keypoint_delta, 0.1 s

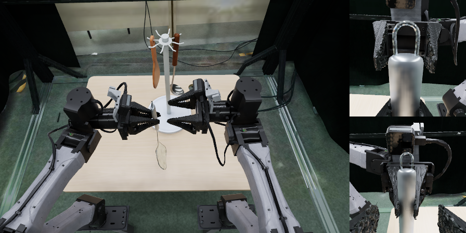R -9 470 307, -100 1 0, 0 2 100, 56. L -56 497 304, 100 0 1, 1 -3 -100, 21. Camera 861, 0 85 53, 100 1 0

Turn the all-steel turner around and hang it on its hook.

R500500500500500504500500495 L500499502500500520501498478
